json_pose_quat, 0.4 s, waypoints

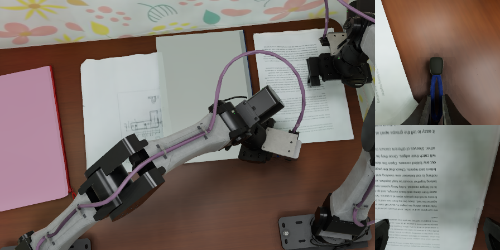R 342 -383 39, -5 7 -100, -2 -100 -7, 89. L 187 -224 22, -25 -55 -80, -92 38 3, 10. Camera 12 -4 1018, 25 -3 -97, -10 -99 0
{"right": {"position": [0.342, -0.383, 0.039], "rotation": [0.035, -0.999, 0.011, 0.026], "gripper": 0.089}, "left": {"position": [0.187, -0.224, 0.022], "rotation": [0.272, 0.530, -0.786, 0.167], "gripper": 0.010}}

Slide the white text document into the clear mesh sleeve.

{"right": {"position": [0.349, -0.389, 0.049], "rotation": [0.034, -0.999, 0.008, 0.005], "gripper": 0.090}, "left": {"rotation": [0.271, 0.529, -0.786, 0.166], "gripper": 0.000}}
